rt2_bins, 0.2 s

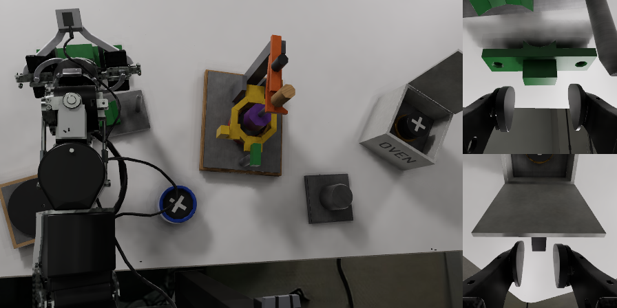R 419 -374 187, 15 -9 -98, 48 88 0, 35. L 416 276 70, 68 12 -72, -16 99 1, 60. Camera 145 200 707, 17 -25 -95, -2 -97 25

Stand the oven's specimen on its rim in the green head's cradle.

0 126 129 137 128 130 127 146 128 128 128 128 128 128 73
